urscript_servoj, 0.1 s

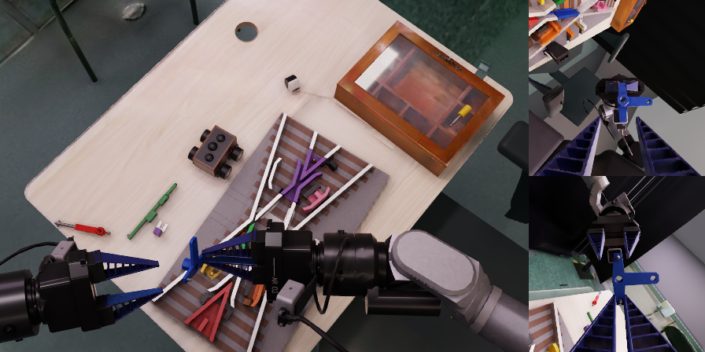R joints 4 -42 19 -112 51 -33 -58, 347 -64 229, 48 88 -3, 59 -30 75, 12. L joints -46 39 -35 -61 134 84 60, 355 15 244, -23 -96 -19, 58 -29 76, 45. Camera 169 -56 1024, 29 -16 -94, -48 -88 0
servoj([0.0743, -0.7333, 0.3313, -1.9600, 0.8968, -0.5706, -1.0068]) # right
rq_move(226) # right
servoj([-0.8115, 0.6795, -0.6079, -1.0652, 2.3333, 1.4612, 1.0465]) # left
rq_move(144) # left

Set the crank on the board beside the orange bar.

servoj([0.0857, -0.7235, 0.3288, -1.9590, 0.9004, -0.5825, -1.0306]) # right
rq_move(255) # right
rq_move(140) # left
